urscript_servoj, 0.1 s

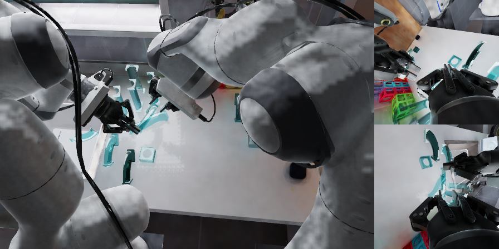R joints 32 16 5 -127 64 149 -3, 445 187 341, -3 60 -80, 29 77 57, 38. L joints 32 16 -6 -134 -36 107 17, 370 251 304, -23 -75 -62, -60 61 -51, 7. Camera -106 -12 1117, 53 11 -84, 10 -99 -6
servoj([0.5612, 0.2711, 0.0916, -2.2247, 1.1161, 2.5989, -0.0494]) # right
rq_move(144) # right
servoj([0.5598, 0.2873, -0.1080, -2.3474, -0.6359, 1.8688, 0.2945]) # left
rq_move(233) # left

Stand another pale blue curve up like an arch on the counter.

rq_move(145) # right
servoj([0.5521, 0.2489, -0.1162, -2.3585, -0.6486, 1.8635, 0.2747]) # left
rq_move(255) # left
